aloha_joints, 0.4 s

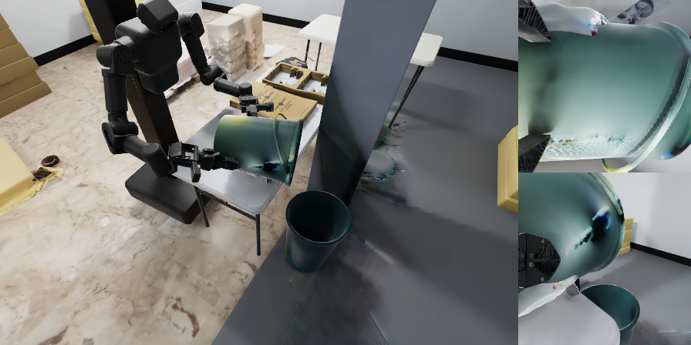R joints -17 -29 -6 -82 -122 48 -33, 593 -237 189, 71 57 -41, -28 -31 -91, 0. L joints -11 8 -5 -86 101 47 5, 544 2 193, 65 -76 -3, 3 -2 100, 108. Camera 1067 -845 1010, -34 57 -75, 86 51 -1
[-0.199, 0.140, -0.090, -1.502, 1.764, 0.823, 0.095, 1.00, -0.295, -0.515, -0.101, -1.439, -2.131, 0.838, -0.568, 0.00]

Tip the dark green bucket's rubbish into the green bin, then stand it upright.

[-0.213, 0.079, -0.123, -1.540, 2.029, 0.704, 0.393, 1.00, -0.297, -0.504, -0.097, -1.459, -2.151, 0.839, -0.584, 0.00]
